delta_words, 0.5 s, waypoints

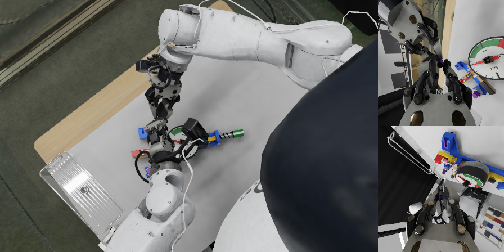R -86 917 200, -31 65 -70, 87 48 7, 10. L -79 903 172, -15 52 84, 47 78 -40, 14. Camera 1082, 0 98 18, 100 0 0

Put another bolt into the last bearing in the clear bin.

R right 0 tipaway 0 open 11 L left 1 down 1 near 1 ccw 1 close 14
